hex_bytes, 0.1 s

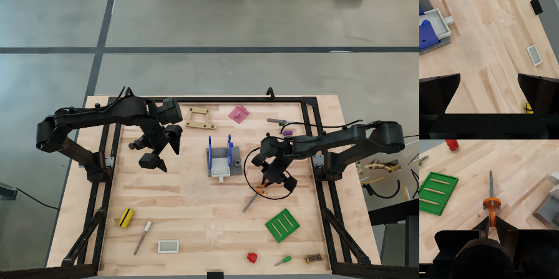R 233 991 260, -38 81 -46, -76 1 65, 11. L -125 813 293, 33 84 -43, -41 -29 -87, 79. Camera 1027, 1 91 42, 100 -1 0

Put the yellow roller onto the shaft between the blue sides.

8178047F6800800800FFF7E48147FF80B81E7C9002
